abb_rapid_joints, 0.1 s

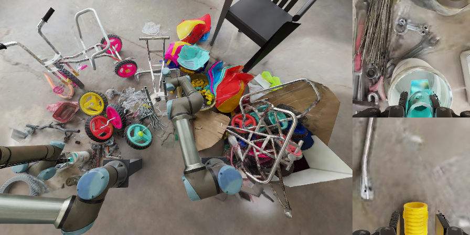R joints 102 10 29 -123 -97 39, 748 -35 37, -9 -12 -99, 42 89 -15, 42. L joints 159 -32 114 -172 -90 63, 59 831 205, 0 0 -100, -12 99 0, 26. Camera 147 -62 1290, 23 -1 -97, -2 -100 1
T_ROB_R: MoveAbsJ [102.2,10.5,28.6,-122.7,-96.7,38.8], vmax, fine, tool0;
T_ROB_R: g_MoveTo 41.8;
T_ROB_L: MoveAbsJ [159.3,-32.1,113.8,-171.7,-90.4,62.9], vmax, fine, tool0;
T_ROB_L: g_MoveTo 26.0;

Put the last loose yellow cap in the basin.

T_ROB_R: MoveAbsJ [102.1,11.4,27.9,-122.7,-96.7,38.7], vmax, fine, tool0;
T_ROB_R: g_MoveTo 42.0;
T_ROB_L: MoveAbsJ [159.3,-30.5,113.0,-172.6,-90.4,62.8], vmax, fine, tool0;
T_ROB_L: g_MoveTo 0.0;
